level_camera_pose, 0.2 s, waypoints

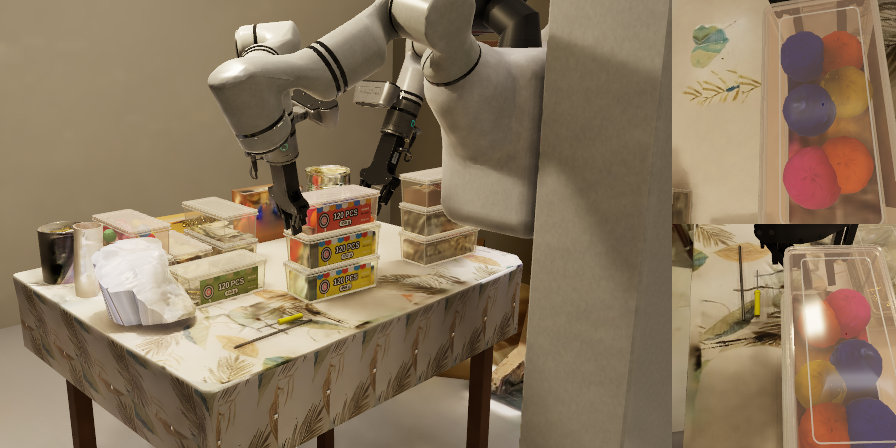R 62 307 1286, -34 91 -26, -61 0 79, 30. L -75 312 1169, 9 93 37, 60 24 -76, 18. Camera 451, 0 26 97, 100 0 0
R515577572466591474439500579030 L481578542509593537560524424018

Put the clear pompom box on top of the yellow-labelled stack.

R518574573464589473439500579030 L480575541512592538559524423017
